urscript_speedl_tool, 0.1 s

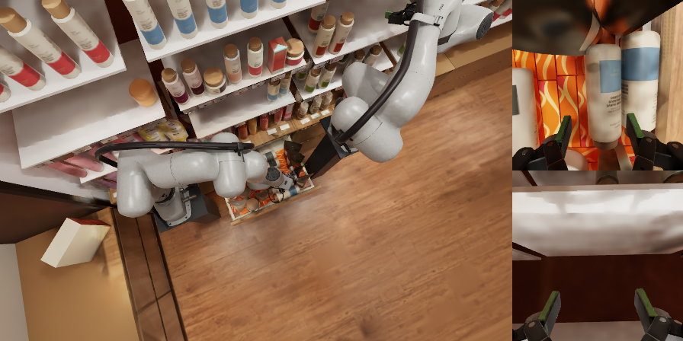R 549 727 838, -33 53 78, -92 1 -39, 91. L 131 1378 272, 18 98 7, 39 -1 -92, 71. Camera 1120, 0 97 25, 100 1 0

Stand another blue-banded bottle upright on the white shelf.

speedl(in_tool([0.000, 0.000, 0.000, 0.00, 0.00, 0.00]), a=5) # right
rq_move(0) # right
speedl(in_tool([0.000, 0.000, 0.000, 0.00, 0.00, 0.00]), a=5) # left
rq_move(55) # left
